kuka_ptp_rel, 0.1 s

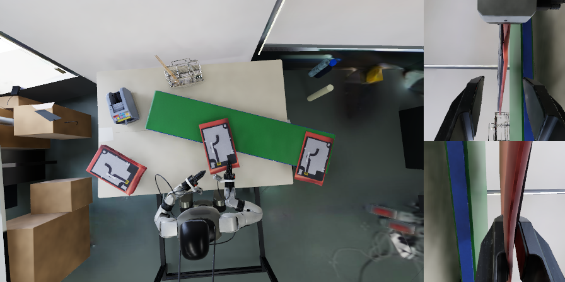R joints -2 -56 55 -46 -46 70 -22, 272 -179 135, 100 -5 1, -1 0 100, 7. L joints -1 27 -25 -30 66 -21 -12, 229 -37 136, 55 -83 -1, 0 1 -100, 38. Camera 338 -84 1199, 6 -1 -100, -8 -100 0

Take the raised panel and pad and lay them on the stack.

R: GRIP(0.0)
L: PTP_REL {A1 -3.96, A2 -3.77, A3 -1.76, A4 3.34, A5 1.33, A6 1.13, A7 -1.39}
L: GRIP(38.0)
